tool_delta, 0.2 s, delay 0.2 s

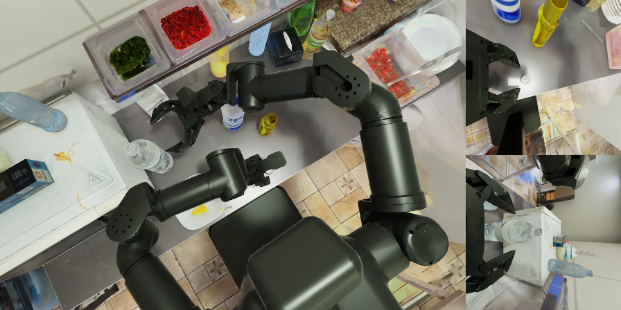R -240 732 166, -82 31 -48, -51 0 86, 95. L 123 943 99, 39 91 15, 36 0 -93, 58. Camera 1006, 0 99 16, 100 0 0

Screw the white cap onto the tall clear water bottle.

R502499554500500500500 L502502548500500501501
